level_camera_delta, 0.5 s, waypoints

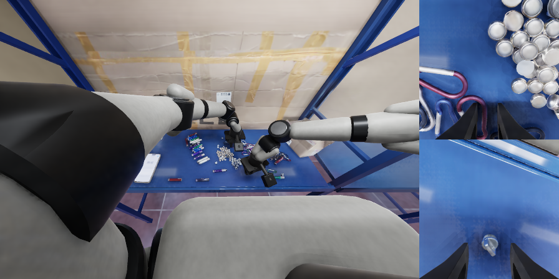R 189 513 270, 0 100 0, -93 0 -36, 32. L 130 519 437, 0 100 -1, -100 0 -5, 15. Base. Camera 532, 0 73 68, 100 0 0

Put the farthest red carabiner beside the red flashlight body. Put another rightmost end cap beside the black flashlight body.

R499505500500500500471 L504501500501500499485 B500500502
